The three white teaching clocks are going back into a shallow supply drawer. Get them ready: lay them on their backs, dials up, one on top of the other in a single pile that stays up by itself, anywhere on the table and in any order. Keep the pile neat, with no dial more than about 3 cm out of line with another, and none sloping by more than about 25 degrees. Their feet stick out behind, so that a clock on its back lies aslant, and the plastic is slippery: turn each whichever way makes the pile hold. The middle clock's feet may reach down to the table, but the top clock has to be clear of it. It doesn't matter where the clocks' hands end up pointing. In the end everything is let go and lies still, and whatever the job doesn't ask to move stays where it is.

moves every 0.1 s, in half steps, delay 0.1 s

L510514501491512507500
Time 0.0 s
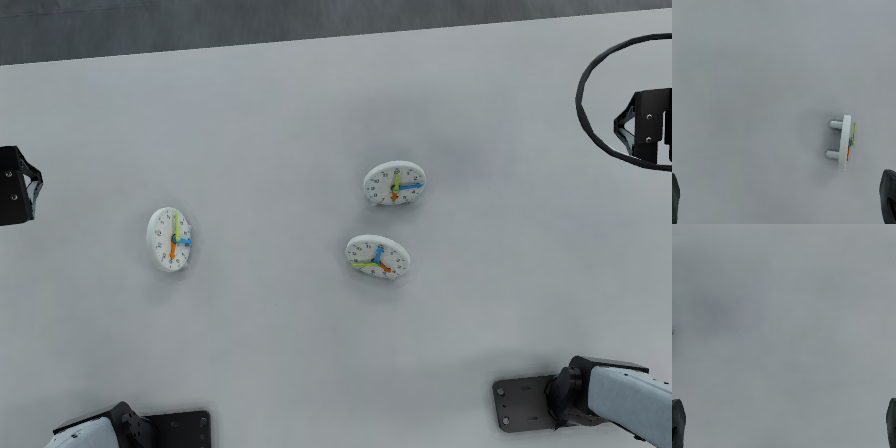C573 R588625318496588546599499510098 L415625300493589546599501514098

L520526500485524517500
L526538500478534522500
L524542500474538526500
L520544500474540528500
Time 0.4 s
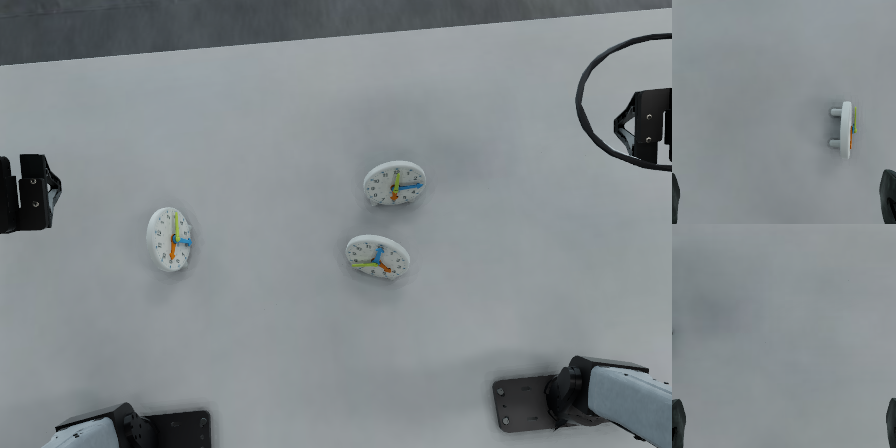C573 R588625318496588546599499510098 L419628300493591540600507501098

L520542500474540530500
L520542498474542530500
L520540500474542530500
L518542499474542530500
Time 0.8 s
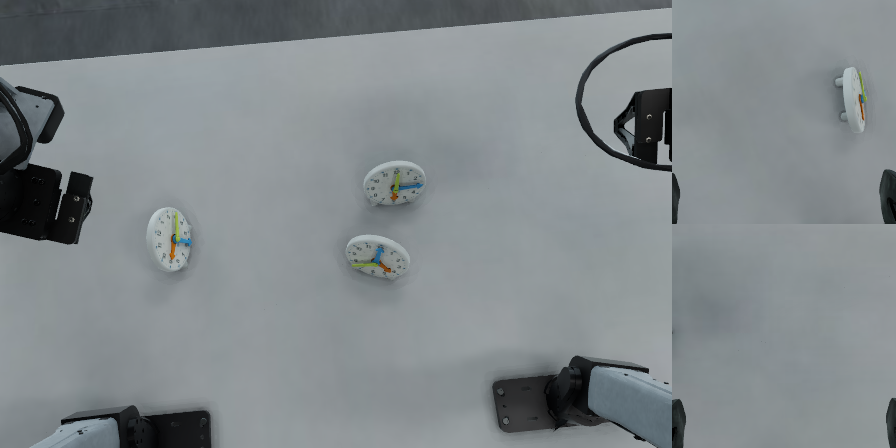C573 R588625318496588546599499510098 L424635300489595529596518478098

L518542499475540532500
L518540497473540532500
L518540497474540530500
L516540499476540530500
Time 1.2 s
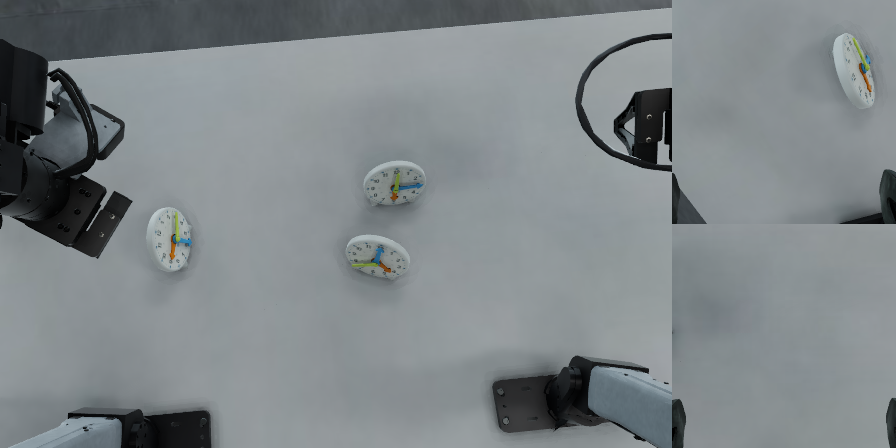C573 R588625318496588546599499510098 L429642300480596520585527455098

L516540499476540530500
L518538501476542530500
L518538501474542530500
L518538501474542530500
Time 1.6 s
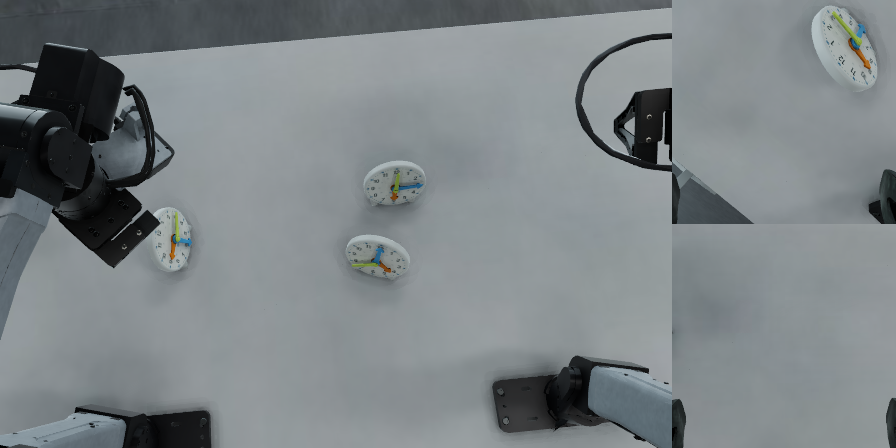C573 R588625318496588546599499510098 L433648301471595512569530434098

L518538501474540530500
L518538501474540530500
L518538499474540530500
L518538499474542530500
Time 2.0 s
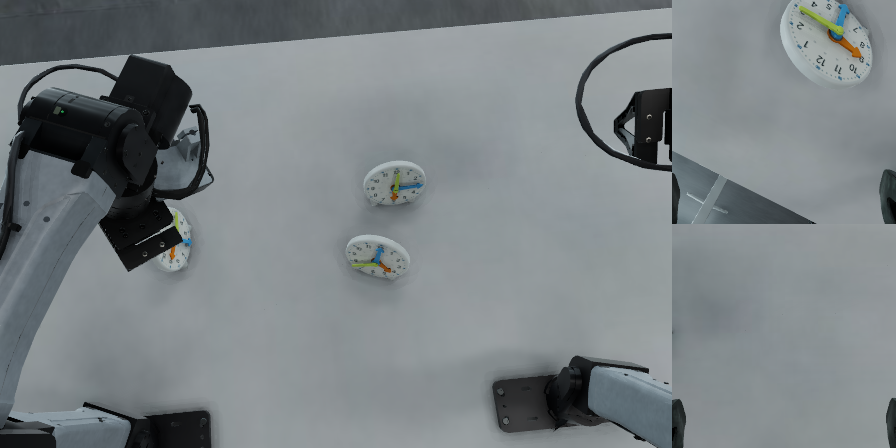C573 R588625318496589546599499510098 L438655301460592507549528417098

L516538499474542530500
L516540501473542532500
L516540503473542532500
L516540505474540530500
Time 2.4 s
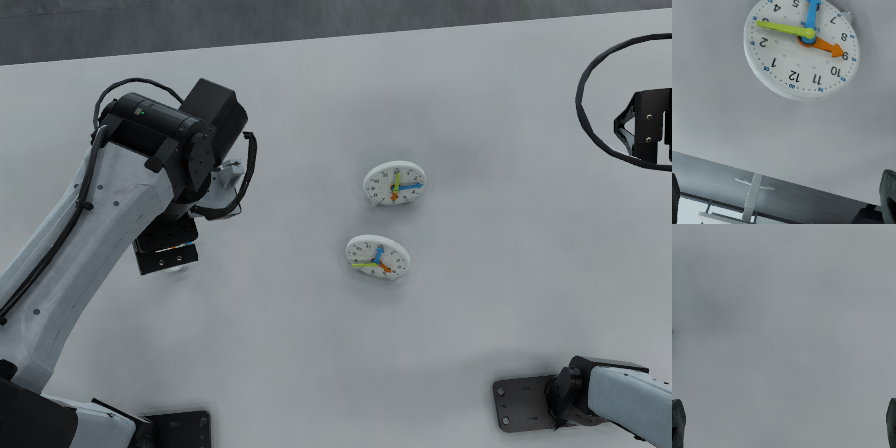C573 R588625318496589546599499510098 L442661301449586504526520406098

L512536505476536526500
L508528505482528521500
L502524504485522517500
L498522506487516513500
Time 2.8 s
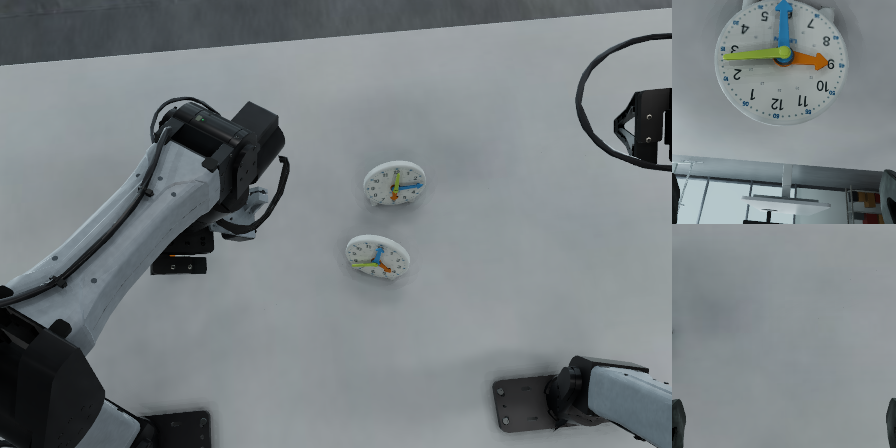C573 R588625318496589546599499510098 L445667301440580503508509401098

L496524504489512511500
L498522504489510511500
L498522502489510511500
L500522504491510509500
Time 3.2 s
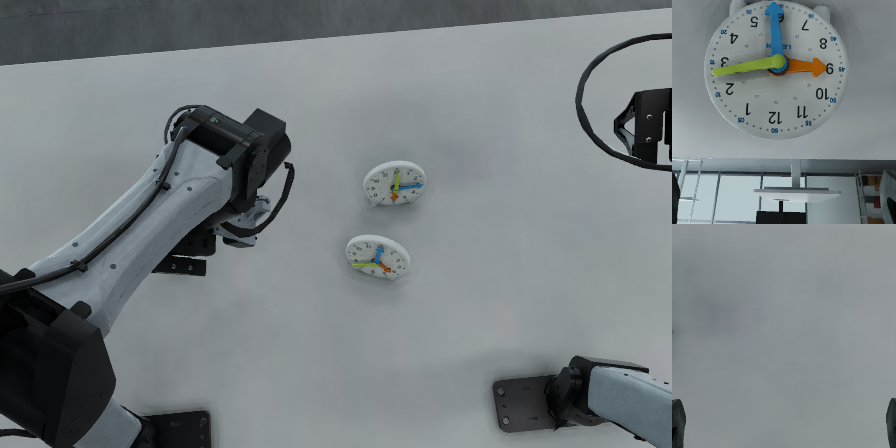C573 R588625318496589546599499510098 L444670301436577501503504400098

L500520504491508507500
L500512502493506507500
L500508502496506506500
L500504502498504504500
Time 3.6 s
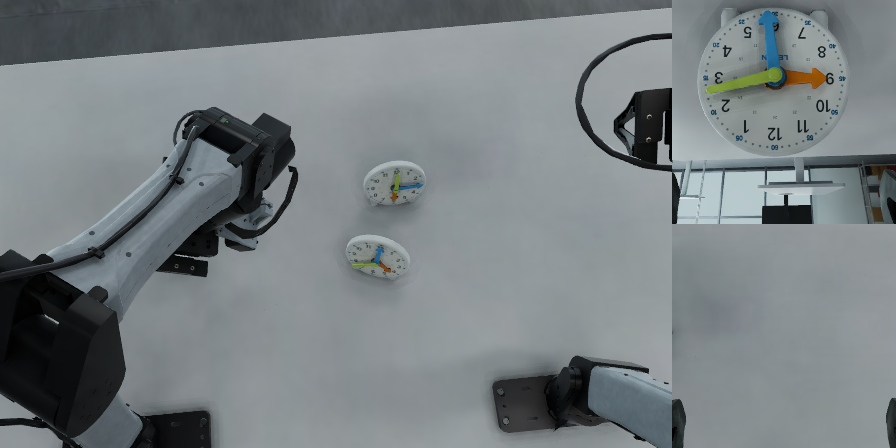C573 R588625318496589546599499510098 L444673301434575499501500400098

hold
hold
hold
hold
hold
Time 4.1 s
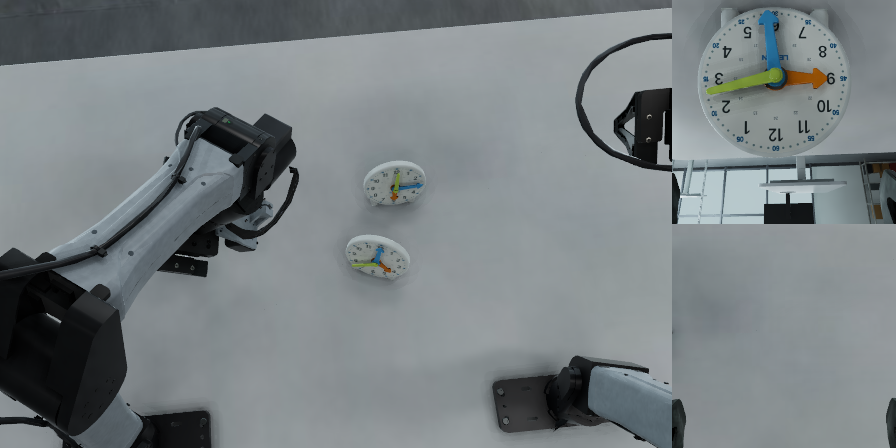C573 R588625318496589546599499510098 L444673301434575500500500400098

hold
hold
hold
L490510501500502500500
L482518503
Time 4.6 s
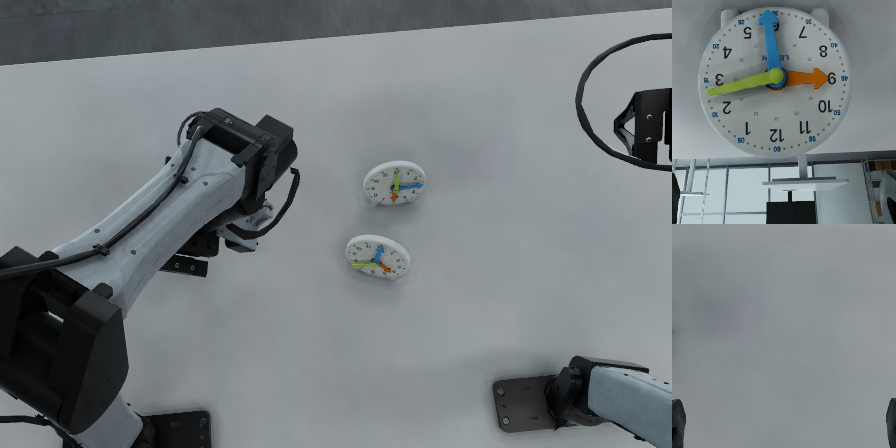C573 R588625318496589546599499510098 L444673302433574500499500400098

L474520502500504502500
L468516503
L464514503
L464512503
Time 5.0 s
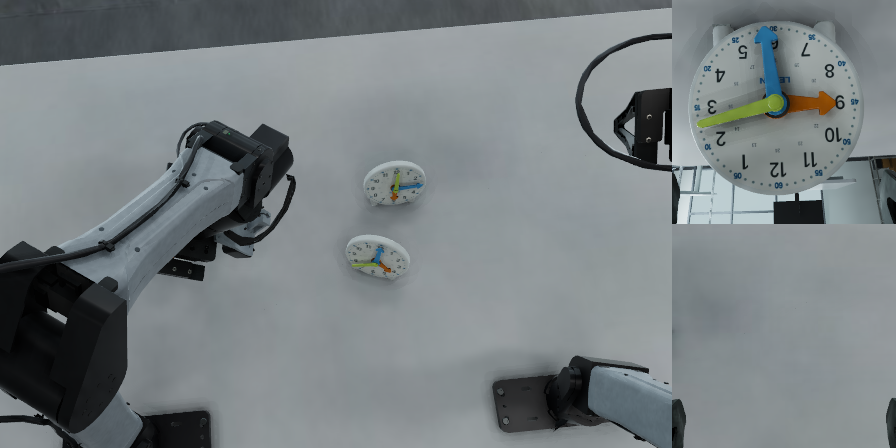C573 R588625318496589546599499510098 L442679302432574501496499400098

L474514502
L484516501
L494520502
L498522502
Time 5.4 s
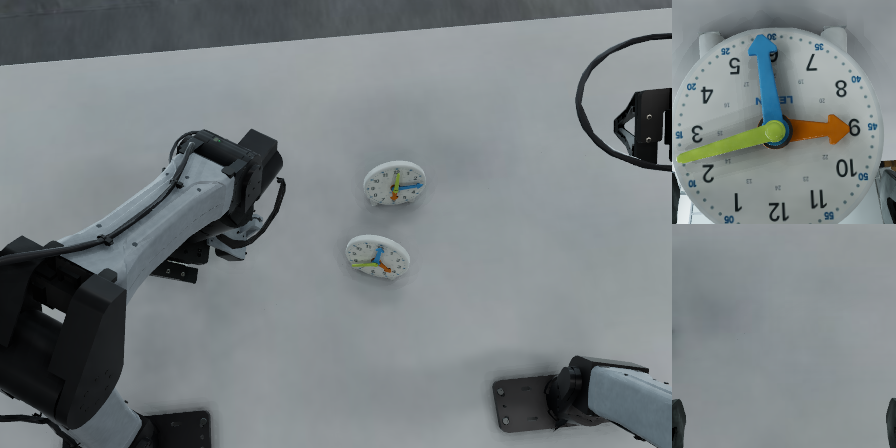C573 R588625318496589546599499510098 L439683302432574502496499400098

L498516500
L500516500
L504516500
L504518500
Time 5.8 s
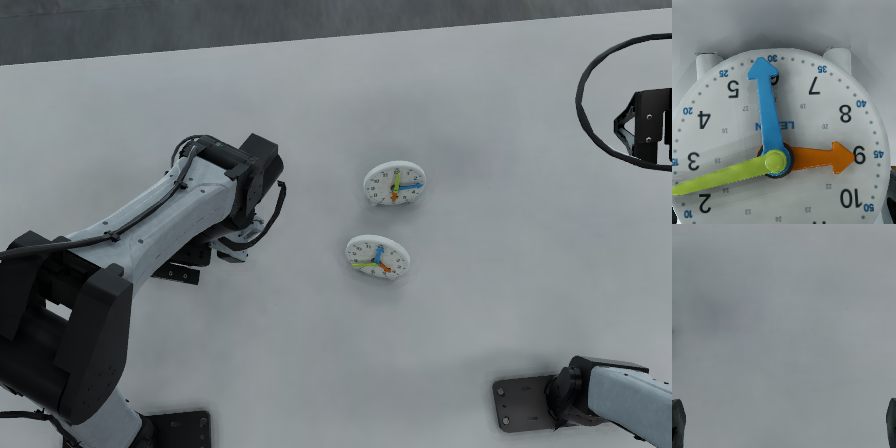C573 R588625318496589546599499510098 L439686302432573502496498400098

L504516498
L506514498
L508516499
L508516499
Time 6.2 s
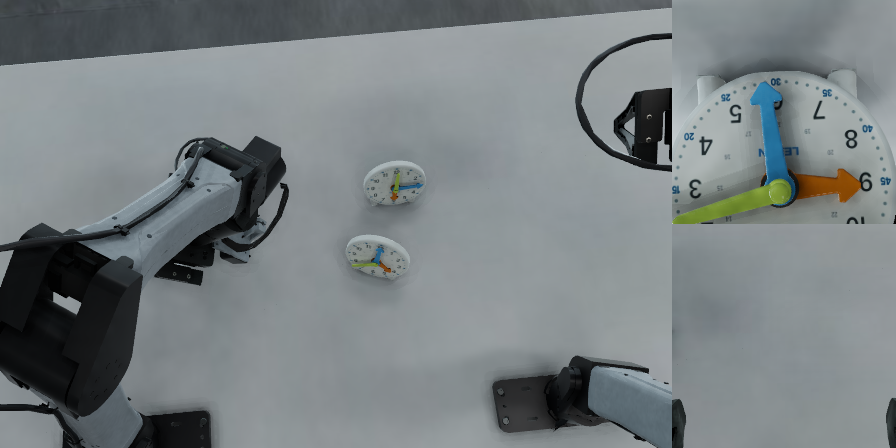C573 R588625318496589546599499510098 L440688302432573502495498400098

L504510496
L502504498
hold
hold
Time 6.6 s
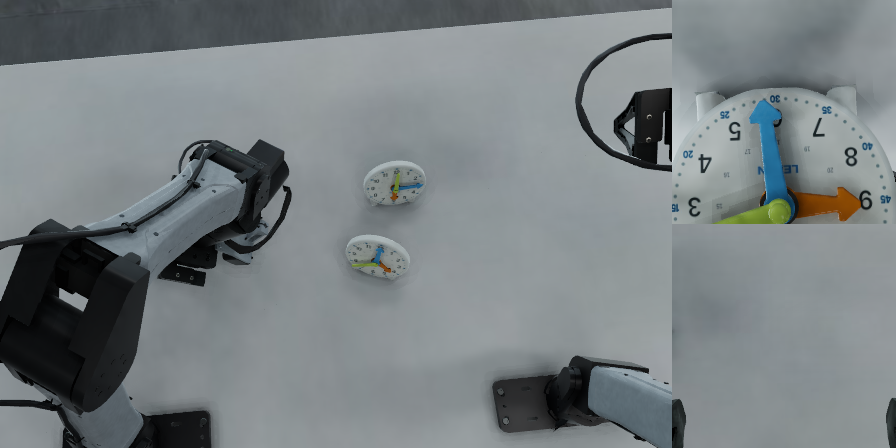C573 R588625318496589546599499510098 L440690302432573502495498400098

hold
hold
hold
hold
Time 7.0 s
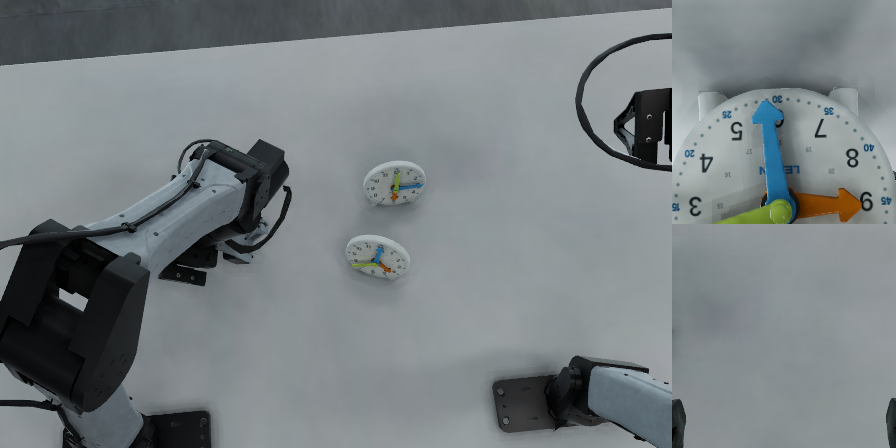C573 R588625318496589546599499510098 L440690302432573502496499400098

L502502498498500498484
L502500500498500500484
L500500500498500500490
L502500500498500500491
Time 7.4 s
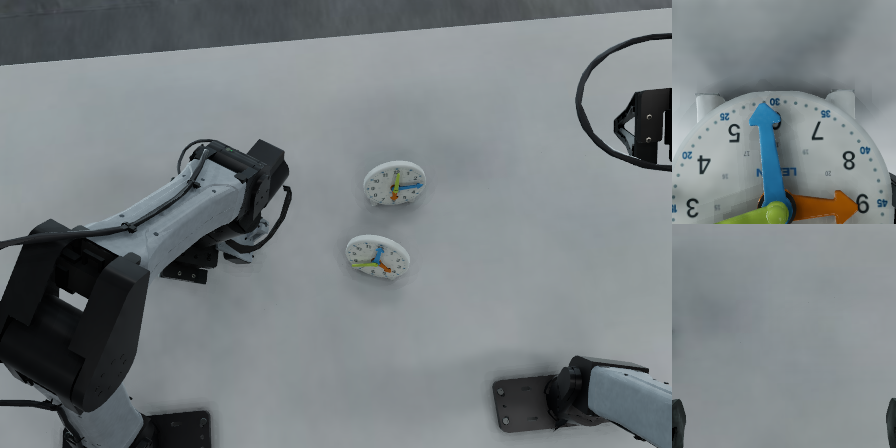C573 R588625318496589546599499510098 L440690302432573502497499400092

L502500500498500500491
hold
hold
hold
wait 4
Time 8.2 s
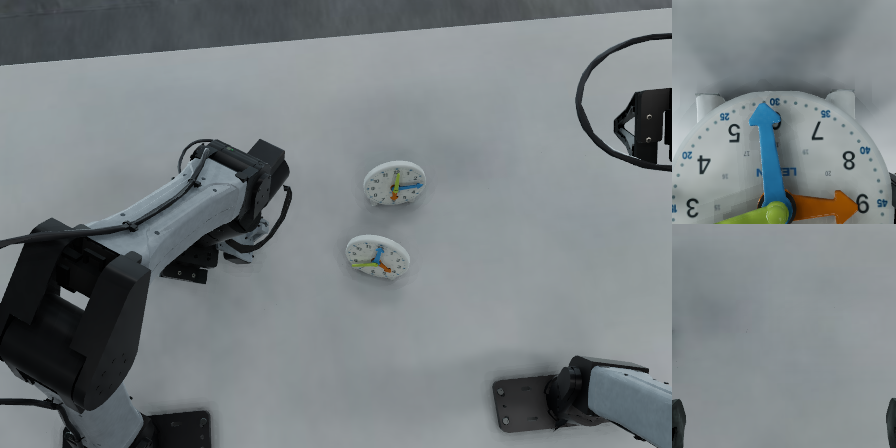C573 R588625318496589546599499510098 L440690302432573501497499400092

L502472500504498496490
L504446500507496493490
L512442505516490479490
L521442514531484466490
L523452512535478461490
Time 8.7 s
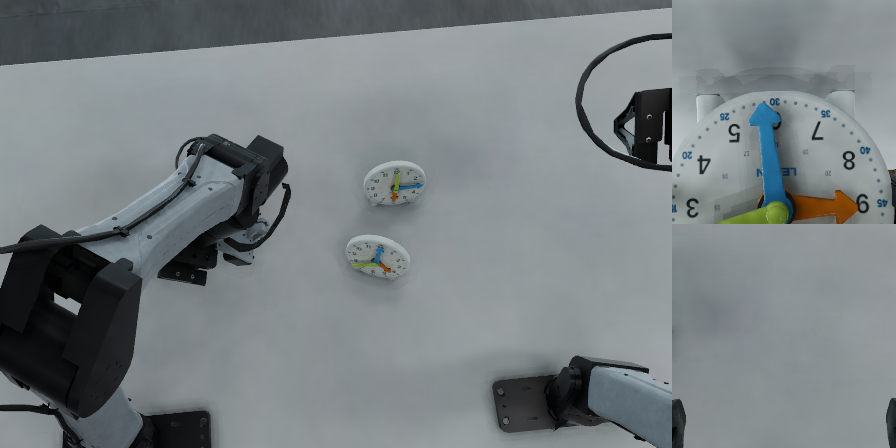C573 R588625318496589546599499510098 L442686300436576498499497400092

L521464510535474459490
L518474505533472459490
L516480499529472458490
L513486493527472460490
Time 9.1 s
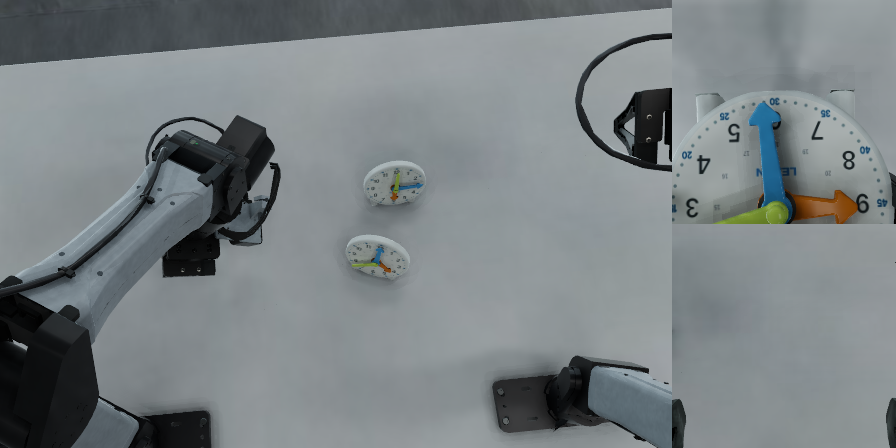C573 R588625318496589546599499510098 L446681302453588506511513401092

L513490491527472460490
L513490489525472458490
L513490489525472458490
L515490491525472458490
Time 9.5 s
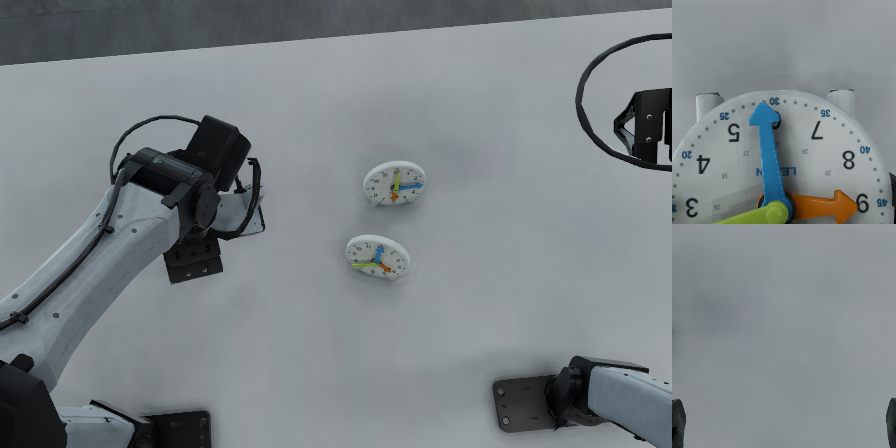C573 R588625318496589546599499510098 L449681302471595514527522406092

L517492491525472458490
L517494491525472458490
L515494491525472458490
L515494489523472458490
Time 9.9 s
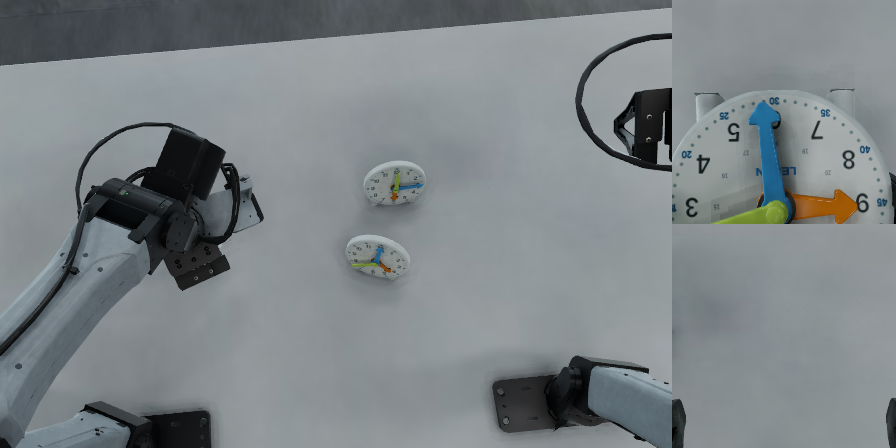C573 R588625318496589546599499510098 L452680302489596525544527414092

L515494491523472458490
L517494491524470456490
L517496491524470456490
L515496491524470456490
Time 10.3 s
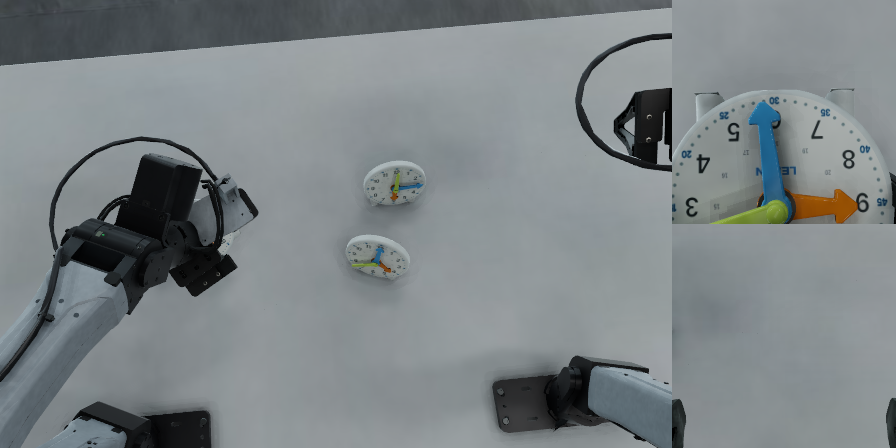C573 R588625318496589546599499510098 L456680302506592538560527424092

L515498491522472456490
L513498491522472456490
L515500491522472456490
L513502491521470458490
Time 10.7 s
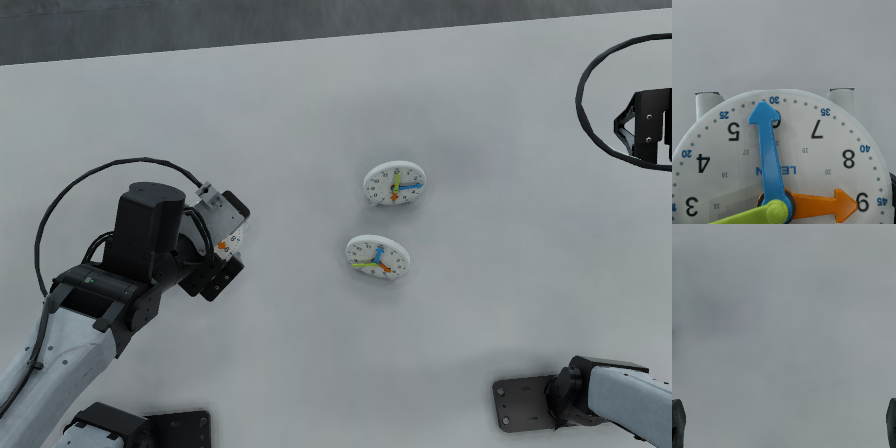C573 R588625318496589546599499510098 L459681302520583552574522436092

L513504491519470457490
L513508491520472455490
L517512491520474455490
L513532487513478465490
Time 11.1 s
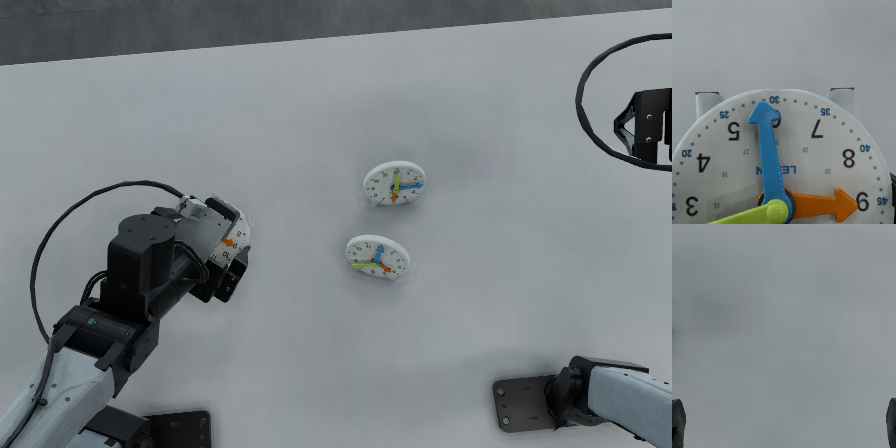C573 R588625318496589546599499510098 L462681303529569567586512450092

L507546487506484474490
L497546488501486486490
L493544487494490496490
L491534491494492500490
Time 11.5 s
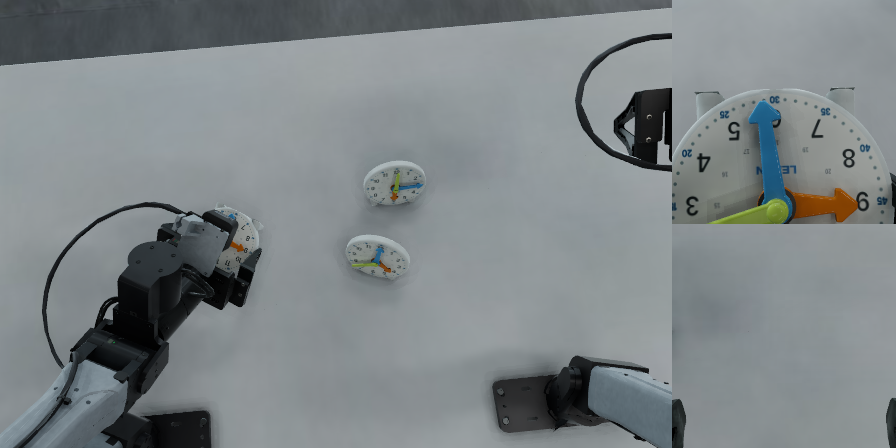C573 R588625318496589546599499510098 L464688302534561571590503456092

L492520495496494502490
L490518495498496502490
L490514497498496502490
L490514497
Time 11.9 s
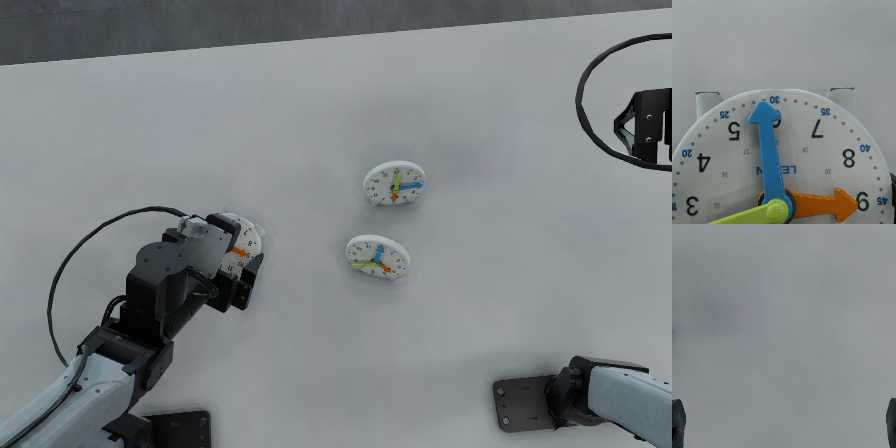C573 R588625318496589546599499510098 L464692301533565569590501456092

L492512497500496502490
L492512497500496504490
L490510497
L490506499
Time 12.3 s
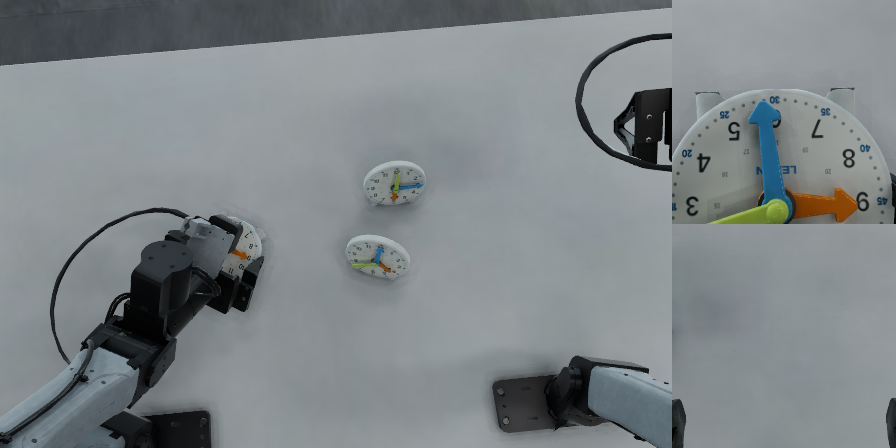C573 R588625318496589546599499510098 L464695301532567567590500456092

L492506499502496502490
L492506497
L492502497
L492500497
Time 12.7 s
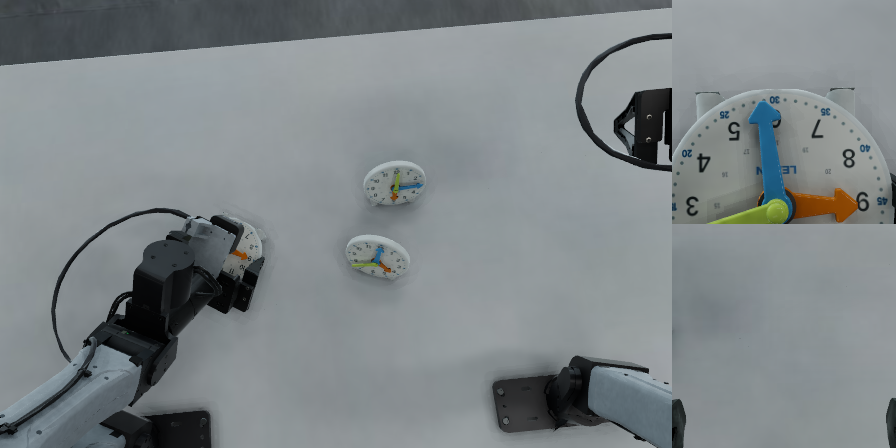C573 R588625318496589546599499510098 L464695301532568566590500456092

L492500497
L492500497
L492500497
L492502497
L492502497
L494500498
L496500498
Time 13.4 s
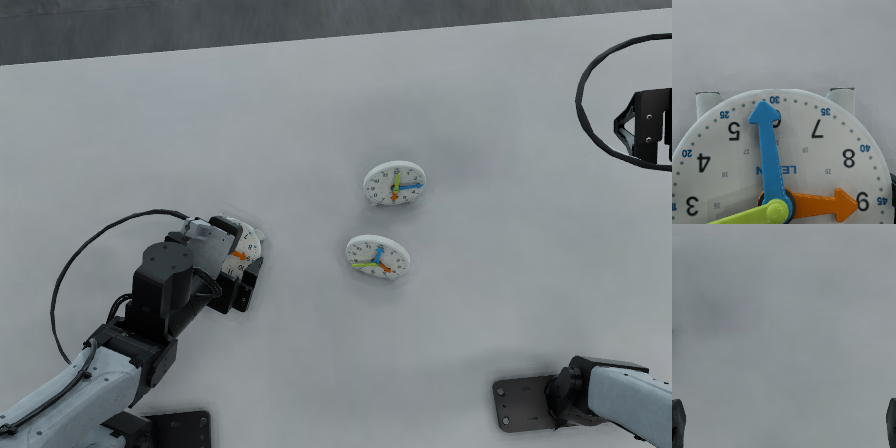C573 R588625318496589546599499510098 L463696301531567567590501457092

hold
hold
hold
hold
L500500500500500500514
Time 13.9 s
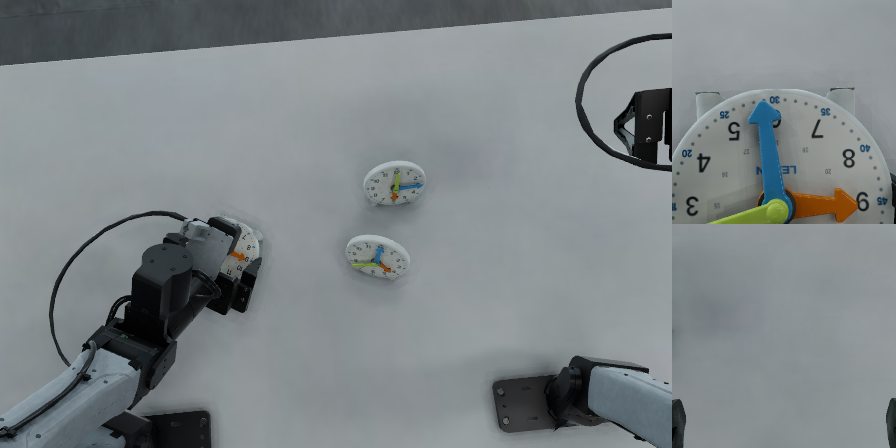C573 R588625318496589546599499510098 L463696300530567567591502458092

L502500500500500500506
L500500500500500500505
hold
hold
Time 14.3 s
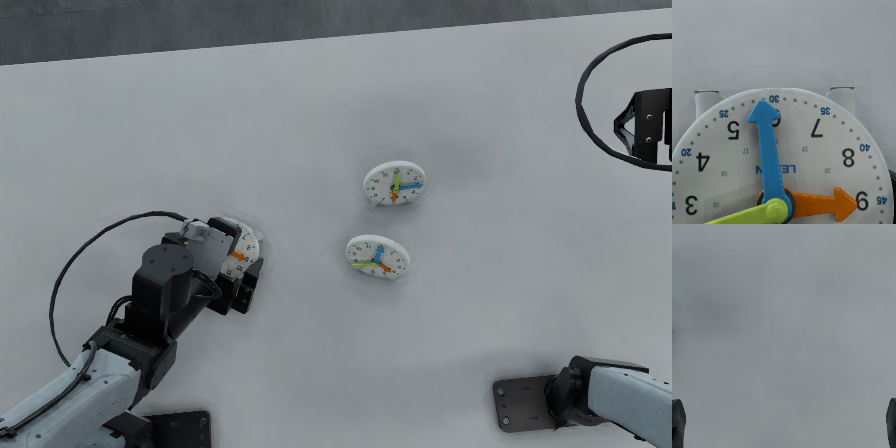C573 R588625318496589546599499510098 L463696300530567567591502458097

hold
L502490502502500498500
L502480502506500496500
L502464504510500495500
L502456504512500495500
L502446504517500493500
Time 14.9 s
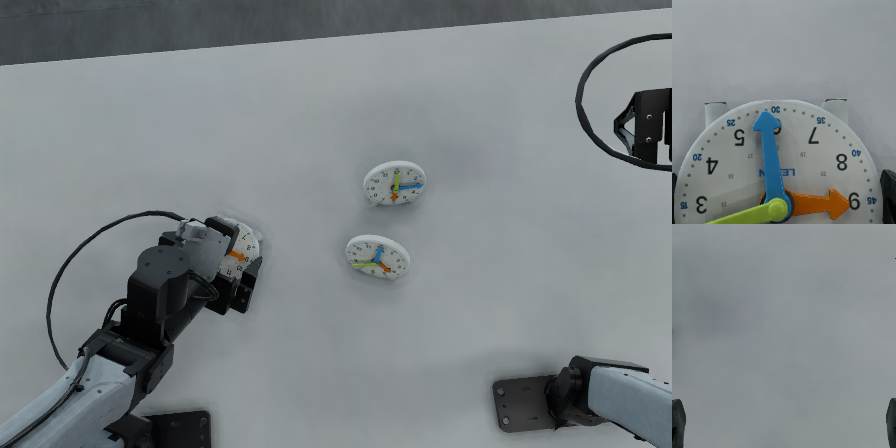C573 R588625318496589546599499510098 L463692300531565570591502458097

L502434504523500492500
L524428498519498491500
L543428489515498493500
L563440489504492496500
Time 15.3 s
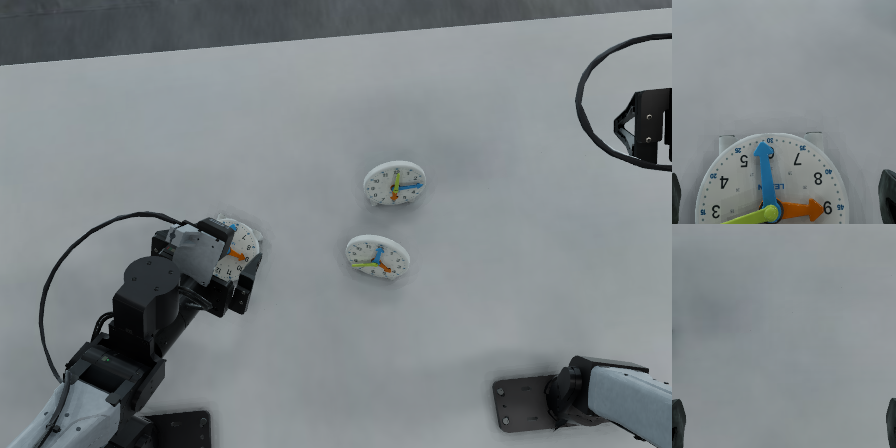C573 R588625318496589546599499510098 L465684298534558574590503457097

L570432502502486496500
L568436507500480498500
L566444507498476498500
L568454505496476498500
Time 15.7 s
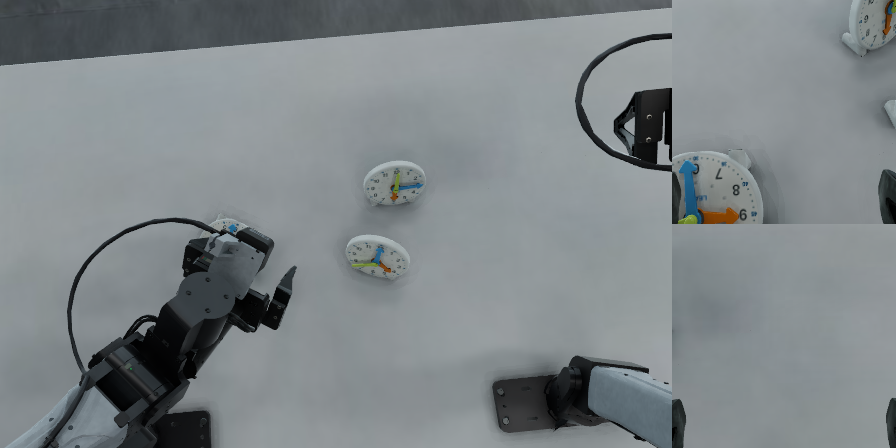C573 R588625318496589546599499510098 L478677294534561572589503455097

L572454504494476498500
L576450504494476496500
L582452503494478494500
L584456501494478494500
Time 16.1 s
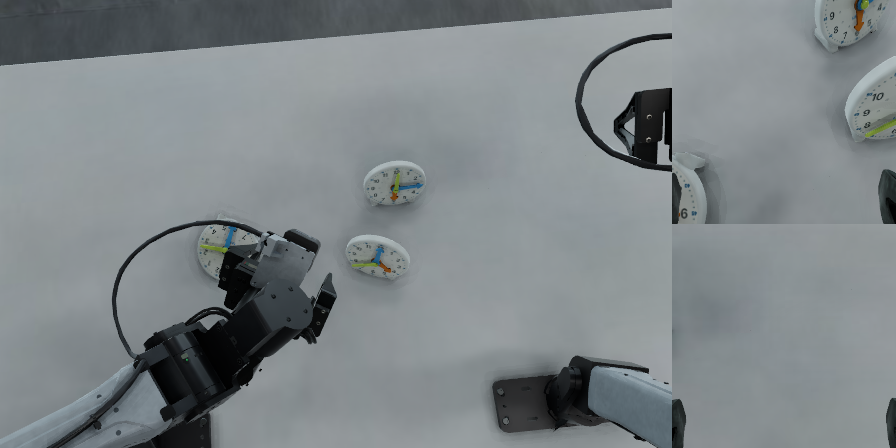C573 R588625318496589546599499510098 L490675291526568568591505460097

L584460501494480494500
L580464502494482494500
L572468504497484492500
L562472503499486492500
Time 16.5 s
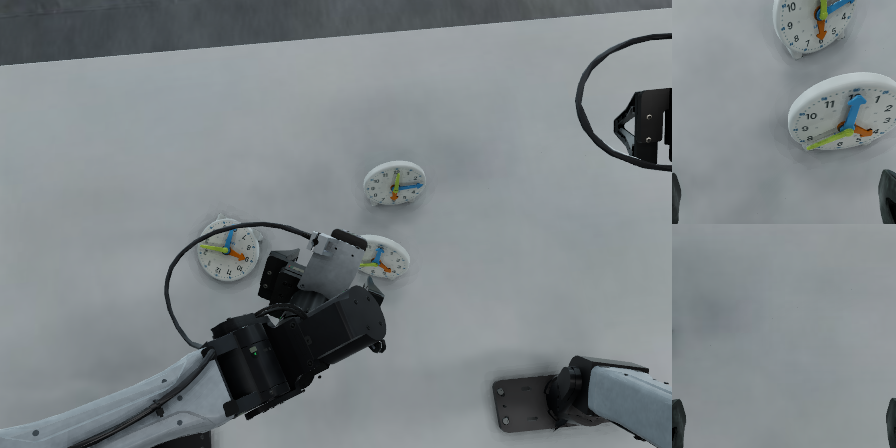C573 R588625318496589546599499510098 L502672288520573565593505465097

L548478504498488494500
L539486509500490494500
L535494513500492494500
L531498513502494496500
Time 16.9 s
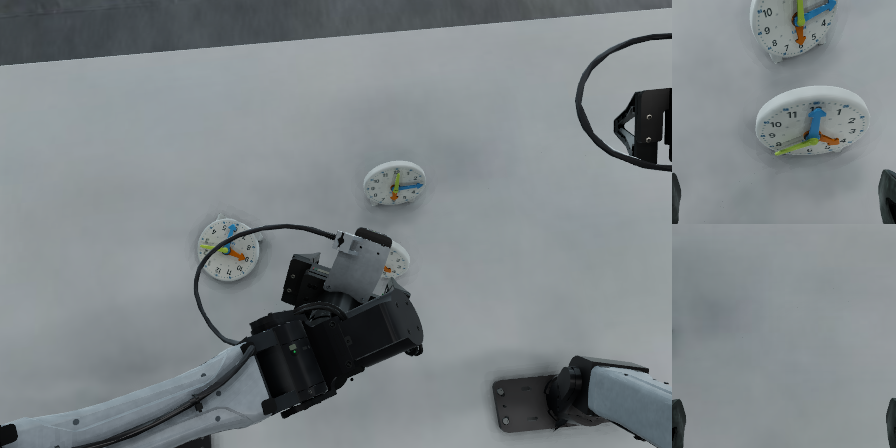C573 R588625318496589546599499510098 L508671287518575563595503469097

L529498512
L531496513502496496500
L531494513
L533492513502496496500
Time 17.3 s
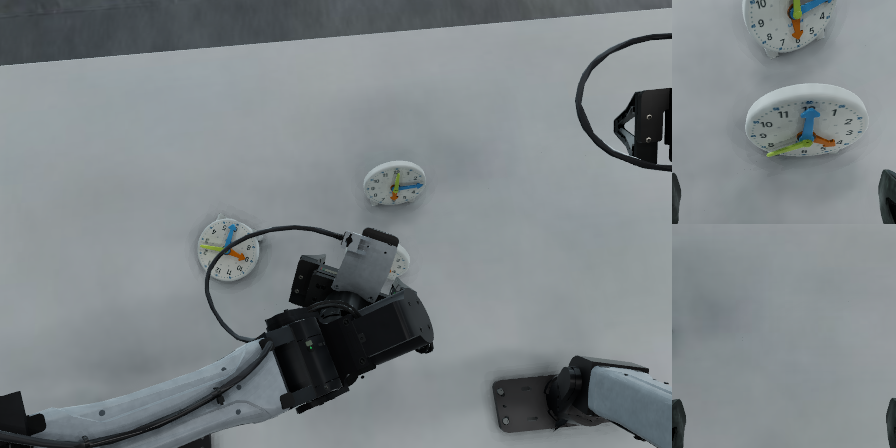C573 R588625318496589546599499510098 L510674288517576563595504470097

L529492510
L525488510
L517488509
L517488511
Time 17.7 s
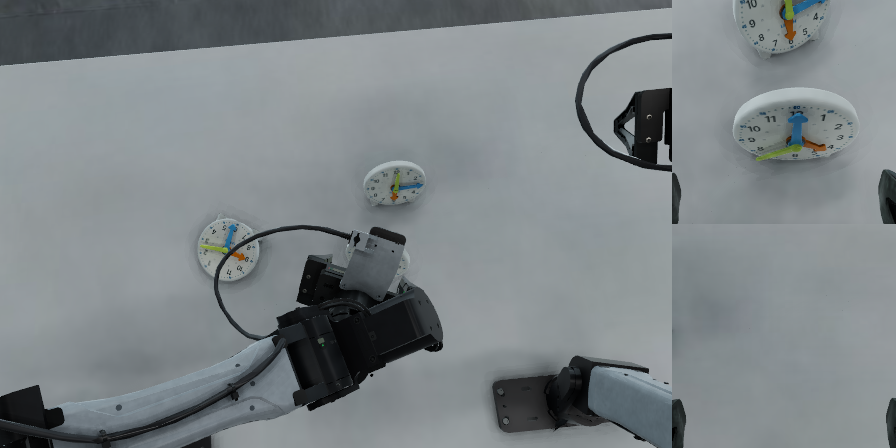C573 R588625318496589546599499510098 L512674288516577562596503471097

L517488509
L515488509
L511490509
L506494506
